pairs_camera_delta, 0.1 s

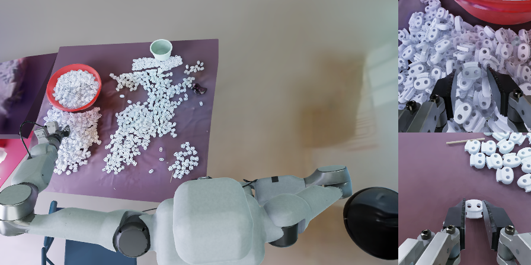R -33 241 1320, -65 -4 76, 37 -89 27, 21. L -669 -26 1364, -15 -37 92, 97 -23 7, 32. Camera 1345, -1 -29 -96

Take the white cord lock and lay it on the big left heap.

R: position x=+0 y=-2 z=-7 rotation rx=+0.0 ry=-0.1 rz=+0.1 grip=-10 | L: position x=+0 y=-2 z=-7 rotation rx=-0.1 ry=+0.1 rz=-0.1 grip=+1
